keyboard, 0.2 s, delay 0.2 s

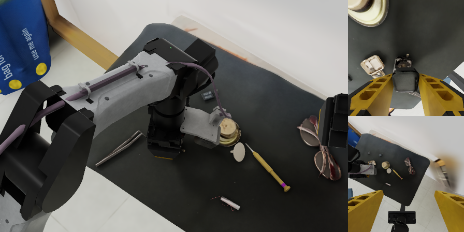R 263 509 262, 8 88 46, 99 -1 -14, 94. L -12 779 376, -3 100 -4, -15 -4 -99, 42. Camera 819, 0 88 48, 100 0 0

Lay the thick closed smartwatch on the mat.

L> a26 f5 w29 q14 x4
